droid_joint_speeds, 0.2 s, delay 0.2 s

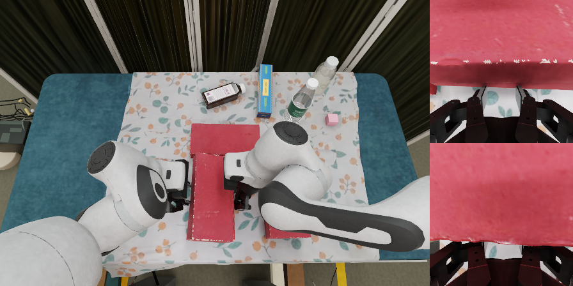R joints -71 47 80 -146 -42 134 -89, 366 -70 79, -24 27 -93, 97 3 -24, 40. L joints 27 -4 -48 -156 -56 149 72, 368 75 96, -1 -40 -92, -100 -2 2, 41. Camera 222 -9 852, 38 0 -93, 4 -100 1

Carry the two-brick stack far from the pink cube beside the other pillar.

[0.08, 0.00, -0.11, 0.01, -0.06, 0.05, 0.01, 0.53, -0.02, 0.13, 0.01, 0.00, -0.04, 0.13, 0.07, 0.52]
